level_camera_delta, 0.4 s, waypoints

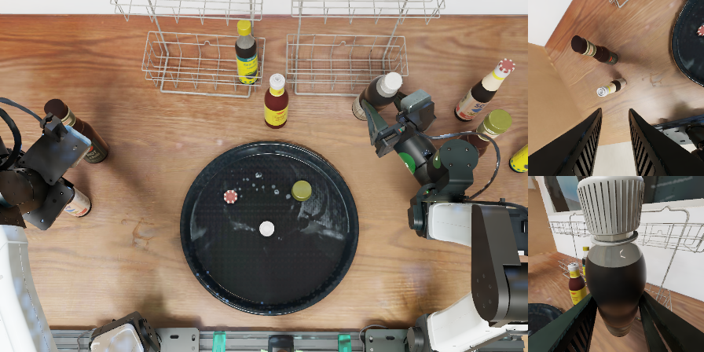R 203 698 394, -48 -1 87, 87 -9 48, 51. L -326 619 207, -18 91 39, 80 36 -49, 36. Camera 896, 0 94 34, 100 0 0

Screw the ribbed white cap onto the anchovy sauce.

R504498541503499495459 L500500500500500499501
